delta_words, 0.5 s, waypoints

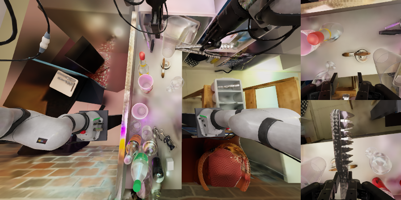R 263 357 310, -7 100 4, -17 3 -99, 21. L 47 337 361, 16 99 -2, 17 0 99, 41. Camera 905, 3 99 14, 100 -3 0

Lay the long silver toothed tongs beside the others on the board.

R left 17 down 5 away 6 tipnear 1 ccw 1 tipleft 1 close 20 L right 72 down 7 near 24 tipnear 1 tipright 1 open 1
